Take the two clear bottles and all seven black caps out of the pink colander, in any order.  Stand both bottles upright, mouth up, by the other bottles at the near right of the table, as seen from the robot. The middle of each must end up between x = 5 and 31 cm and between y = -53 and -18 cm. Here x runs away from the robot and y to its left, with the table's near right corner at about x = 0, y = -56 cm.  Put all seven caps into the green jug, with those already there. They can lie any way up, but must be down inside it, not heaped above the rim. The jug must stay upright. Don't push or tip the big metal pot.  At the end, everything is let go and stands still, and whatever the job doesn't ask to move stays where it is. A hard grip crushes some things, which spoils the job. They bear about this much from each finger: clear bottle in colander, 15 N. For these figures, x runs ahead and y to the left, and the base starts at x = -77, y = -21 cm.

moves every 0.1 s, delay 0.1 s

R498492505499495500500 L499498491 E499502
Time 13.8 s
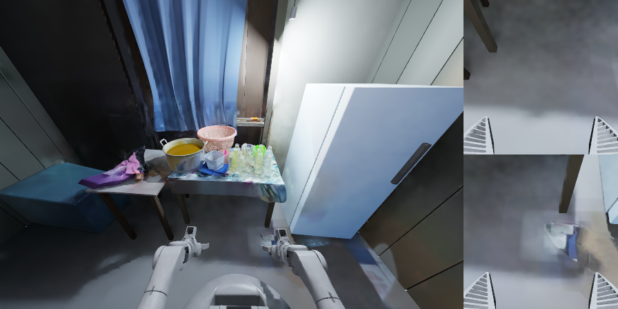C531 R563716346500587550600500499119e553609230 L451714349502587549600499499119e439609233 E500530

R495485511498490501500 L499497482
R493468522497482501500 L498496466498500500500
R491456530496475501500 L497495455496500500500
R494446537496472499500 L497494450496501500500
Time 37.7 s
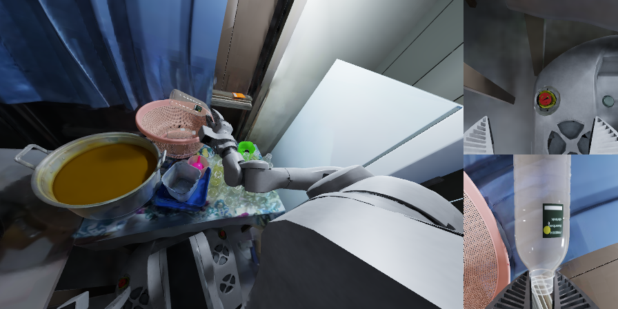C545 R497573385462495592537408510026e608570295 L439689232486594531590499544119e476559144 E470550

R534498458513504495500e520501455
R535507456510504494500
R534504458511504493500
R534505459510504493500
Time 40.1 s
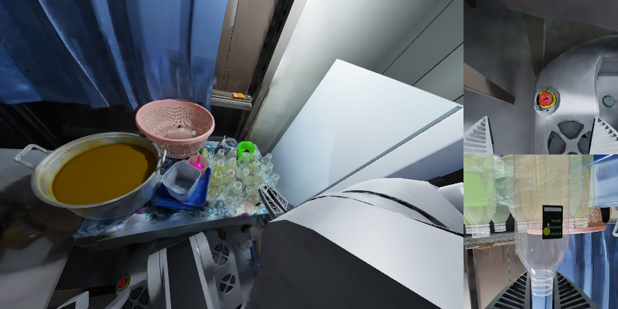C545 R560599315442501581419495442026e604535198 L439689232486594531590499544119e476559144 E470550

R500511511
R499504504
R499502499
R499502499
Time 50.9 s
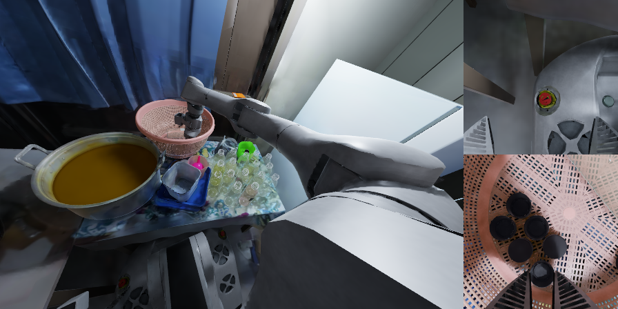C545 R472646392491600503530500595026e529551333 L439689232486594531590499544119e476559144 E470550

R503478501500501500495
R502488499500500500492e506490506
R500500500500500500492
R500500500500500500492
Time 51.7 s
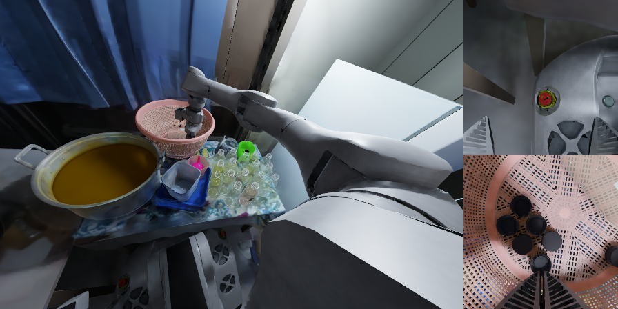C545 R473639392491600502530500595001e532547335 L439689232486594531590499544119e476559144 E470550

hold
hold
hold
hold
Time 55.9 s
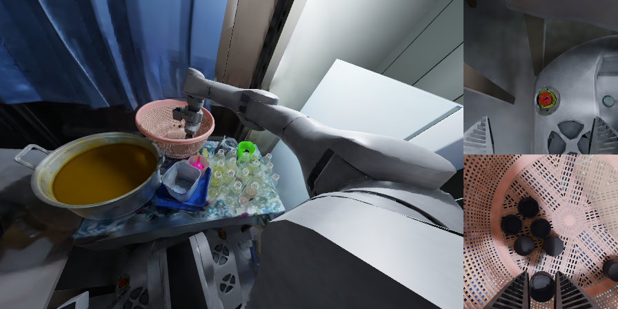C545 R472639393491600503517498599031e534546336 L439689232486594531590499544119e476559144 E470550

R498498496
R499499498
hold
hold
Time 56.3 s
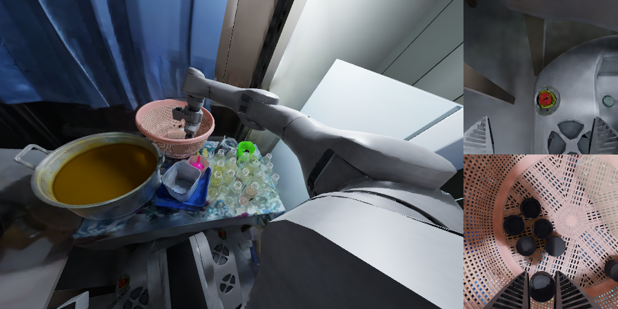C545 R471639392491600502517499599031e534546337 L439689232486594531590499544119e476559144 E470550

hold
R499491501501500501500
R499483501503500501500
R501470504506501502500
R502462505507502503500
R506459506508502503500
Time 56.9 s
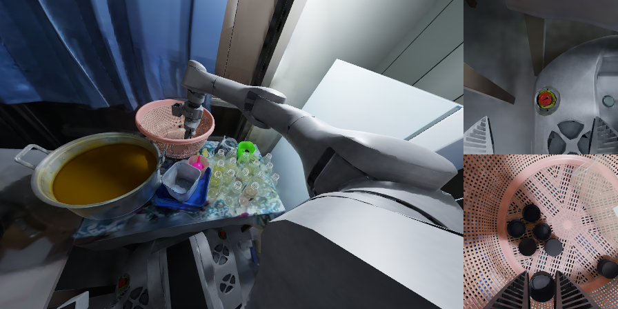C545 R471631392488599507517496598031e539542339 L439689232486594531590499544119e476559144 E470550

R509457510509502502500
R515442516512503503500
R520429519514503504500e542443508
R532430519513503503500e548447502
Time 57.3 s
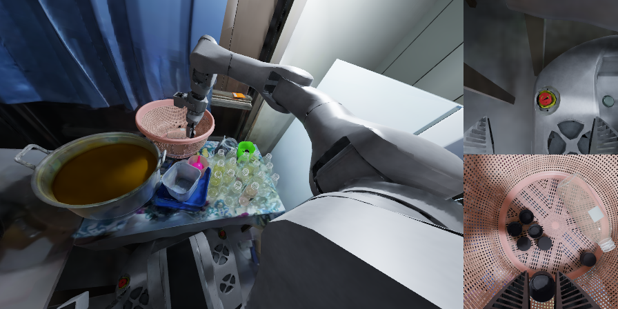C545 R475615392485597517520486597031e551527343 L439689232486594531590499544119e476559144 E470550

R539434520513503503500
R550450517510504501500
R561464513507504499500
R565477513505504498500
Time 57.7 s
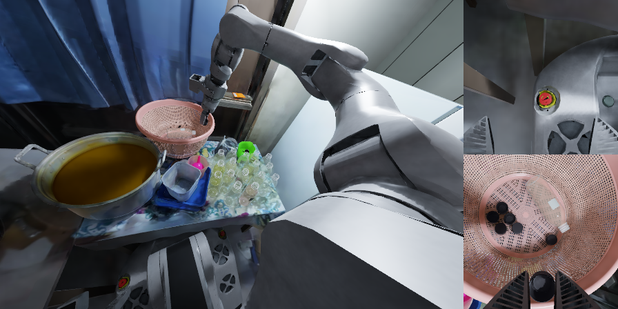C545 R492594397484594530525474593031e570512342 L439689232486594531590499544119e476559144 E470550

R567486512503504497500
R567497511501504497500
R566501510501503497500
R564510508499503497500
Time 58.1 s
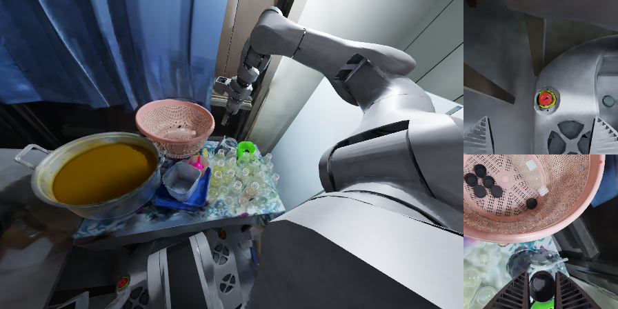C545 R520592401491594533528471591031e588509334 L439689232486594531590499544119e476559144 E470550

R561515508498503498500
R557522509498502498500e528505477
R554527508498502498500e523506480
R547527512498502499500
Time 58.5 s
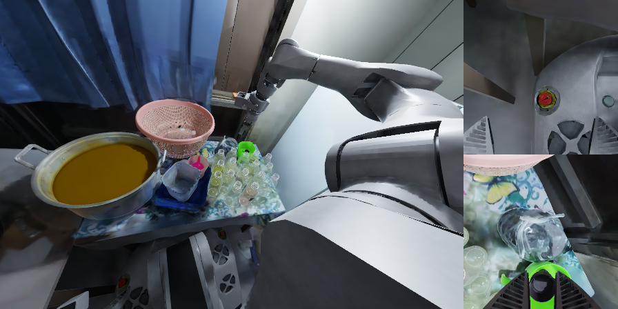C545 R546602402497596528529474592031e601513326 L439689232486594531590499544119e476559144 E470550

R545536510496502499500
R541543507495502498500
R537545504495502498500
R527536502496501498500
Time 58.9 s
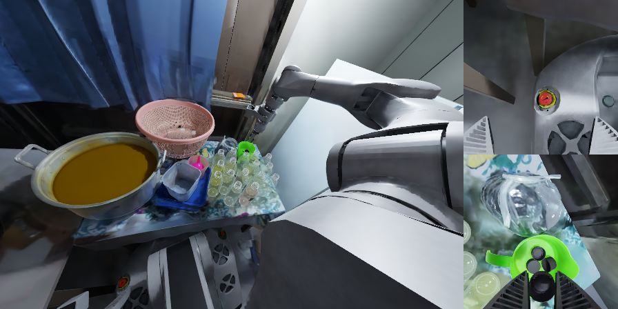C545 R563617405500597522532479592031e605517322 L439689232486594531590499544119e476559144 E470550

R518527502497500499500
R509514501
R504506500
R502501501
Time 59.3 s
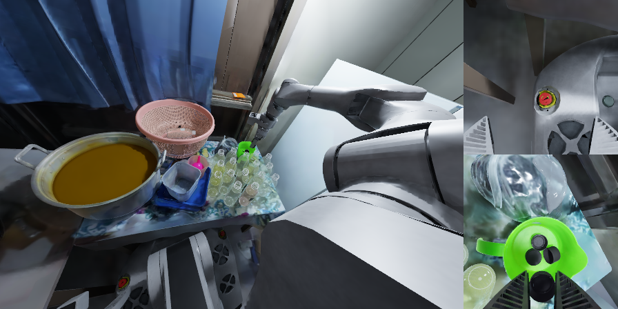C545 R569626405500598519533482593031e605519322 L439689232486594531590499544119e476559144 E470550

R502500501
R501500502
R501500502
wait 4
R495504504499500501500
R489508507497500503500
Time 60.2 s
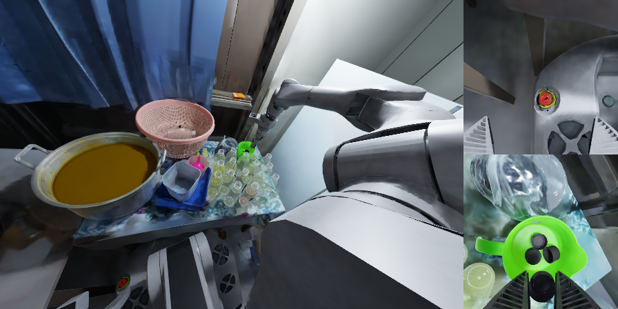C545 R569626406501598519532482593031e604519323 L439689232486594531590499544119e476559144 E470550

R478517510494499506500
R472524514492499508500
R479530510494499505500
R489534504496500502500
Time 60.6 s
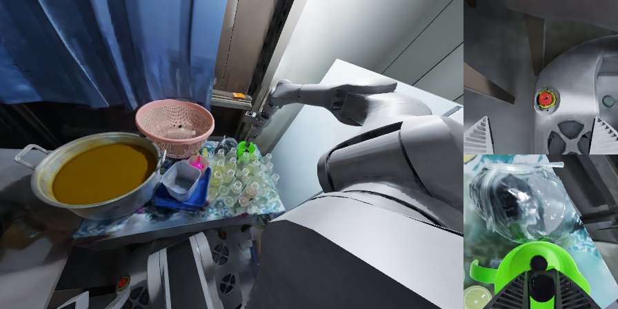C545 R561632412492599512533491594031e596521329 L439689232486594531590499545119e476559144 E470550

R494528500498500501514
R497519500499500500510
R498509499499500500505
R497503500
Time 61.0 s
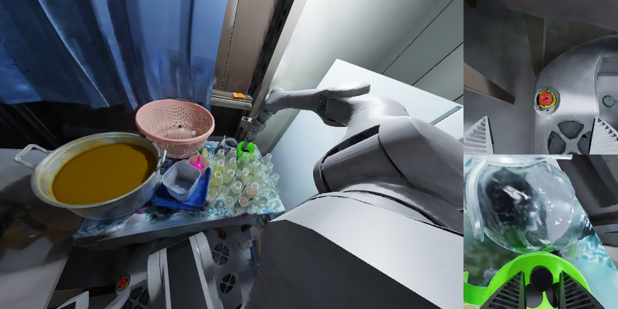C545 R559642412492599509532494595041e591525333 L439689232486594531590499545119e476559144 E470550

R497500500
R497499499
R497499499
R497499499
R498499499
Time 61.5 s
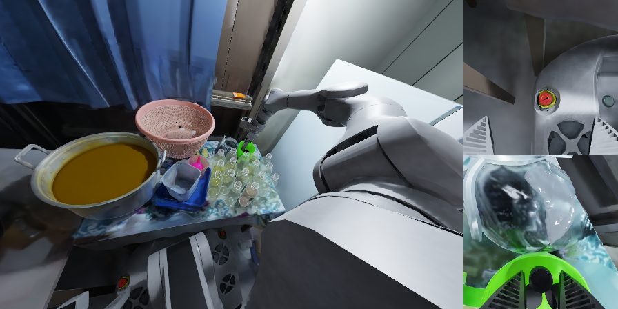C545 R559642413492599509532494595041e591525333 L439689232486594531590499545119e476559144 E470550

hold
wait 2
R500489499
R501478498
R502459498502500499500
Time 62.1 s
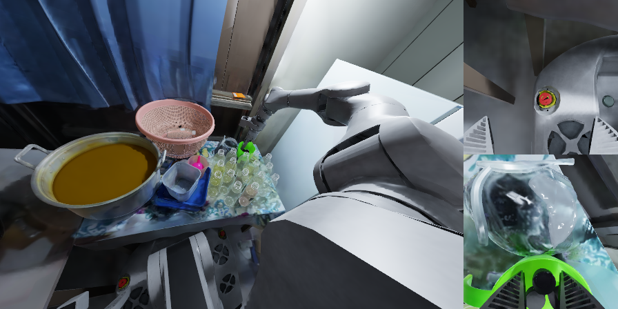C545 R557639412491599509532495595041e592523332 L439689232486594531590499545119e476559144 E470550

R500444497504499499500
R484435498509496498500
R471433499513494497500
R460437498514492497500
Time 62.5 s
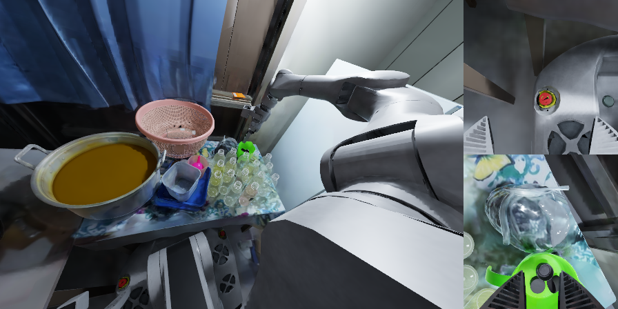C545 R553619409492599515528487595041e597515329 L439689232486594531590499544119e476559144 E470550

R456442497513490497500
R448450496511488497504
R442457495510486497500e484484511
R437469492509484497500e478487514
